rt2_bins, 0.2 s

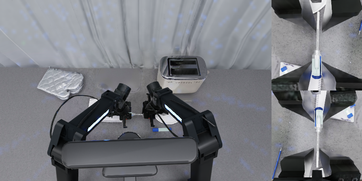R 361 -65 95, 0 39 -92, 100 0 -1, 12. L 366 8 105, 5 -27 -96, -100 1 -6, 18. Camera 70 -19 929, 47 -1 -89, -6 -100 -2

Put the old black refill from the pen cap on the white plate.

0 128 128 128 128 129 128 240 128 128 128 128 128 128 255
